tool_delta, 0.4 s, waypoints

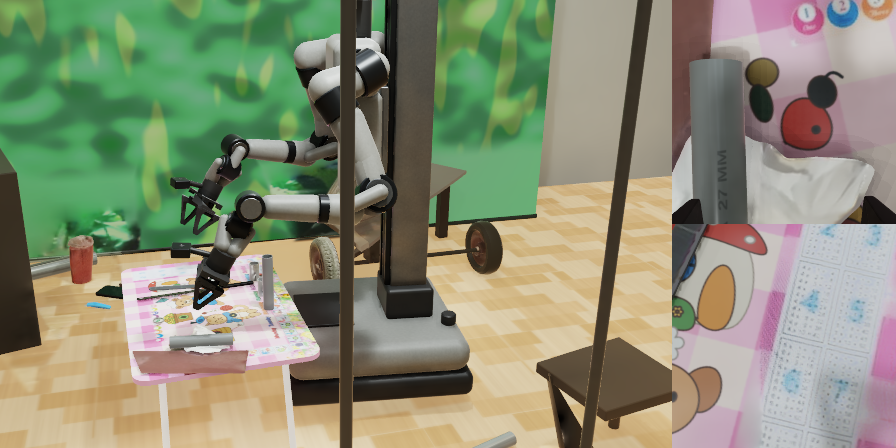R -395 721 1965, -49 82 -30, -52 0 85, 89. L -308 752 1565, -50 87 -4, -10 -1 99, 50. Base. Camera 857, 0 34 94, 100 0 0

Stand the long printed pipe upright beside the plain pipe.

R500500500500500500500 L504467508502494498499 B500500500
